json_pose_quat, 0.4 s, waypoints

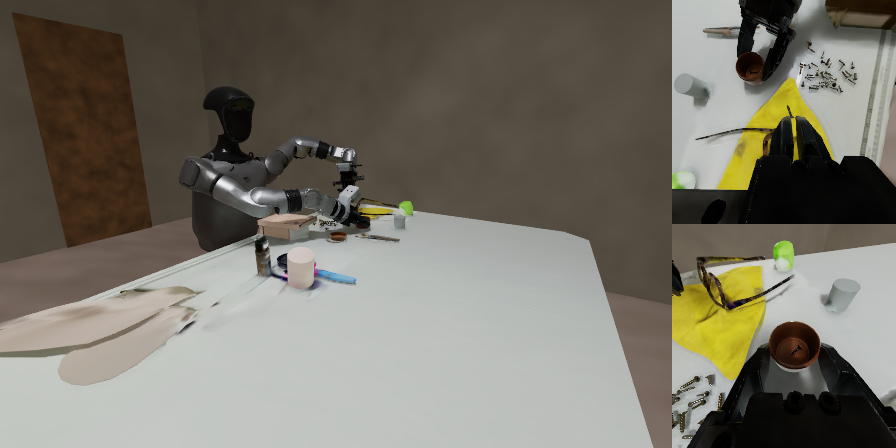R 303 241 17, 23 85 -47, 97 -26 -1, 49. L 203 310 69, 26 -53 -80, -94 -32 -9, 5. Camera 817 -668 317, -54 80 -28, 83 56 0
{"right": {"position": [0.303, 0.241, 0.017], "rotation": [0.314, -0.682, -0.521, -0.406], "gripper": 0.049}, "left": {"position": [0.203, 0.310, 0.069], "rotation": [0.144, 0.764, -0.564, 0.279], "gripper": 0.005}}

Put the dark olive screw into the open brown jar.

{"right": {"position": [0.303, 0.241, 0.018], "rotation": [0.315, -0.682, -0.521, -0.406], "gripper": 0.042}, "left": {"position": [0.270, 0.274, 0.074], "rotation": [0.145, 0.784, -0.536, 0.278], "gripper": 0.000}}
